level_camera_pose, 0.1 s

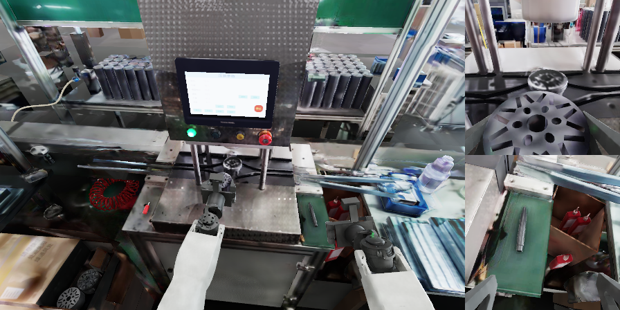R 353 662 403, 8 62 78, 98 -17 3, 89. L -42 646 569, 15 12 98, 99 0 -15, 75. Base. Camera 742, 0 67 74, 100 0 0
R588665351508562578598483503089 L489662392515512598599500485075 B500500500

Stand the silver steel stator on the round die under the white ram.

L490664398515514598599500485034
